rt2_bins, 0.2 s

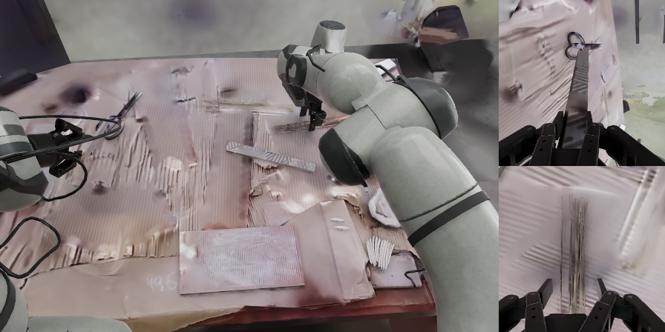R 774 -192 39, 5 7 -100, 96 27 7, 67. L 533 421 203, 71 -40 -59, 51 -29 81, 36. Camera -113 46 838, 66 -3 -75, -5 -100 0

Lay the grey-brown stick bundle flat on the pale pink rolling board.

0 128 128 125 128 128 128 75 130 131 118 154 114 108 255
